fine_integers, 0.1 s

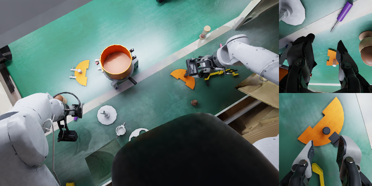R 370 -321 75, 12 50 -86, 98 -22 1, 40. L 394 233 110, 3 -20 -98, 38 91 -17, 34. Camera 192 19 1037, 18 -7 -98, -37 -93 0
36981,-32081,7489,-21411,-17232,-5950,3953,39371,23303,10960,5872,30027,-2946,3373

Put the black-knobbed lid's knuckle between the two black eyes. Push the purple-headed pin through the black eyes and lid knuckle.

36982,-32064,7506,-21419,-17239,-5979,4040,38665,25141,9194,8121,29341,-2107,3500
